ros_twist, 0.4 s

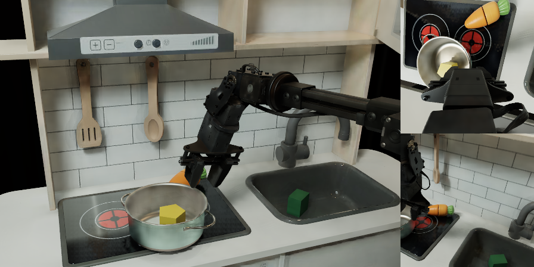R 324 94 87, 24 22 -95, 10 -97 -20, 29. Camera -198 325 381, 85 -37 -37, -39 -92 2

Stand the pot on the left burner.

twist: {linear: {x: 0.004, y: 0.004, z: -0.029}, angular: {x: 0.00, y: 0.00, z: 0.00}}
gripper: {position: 0.028}
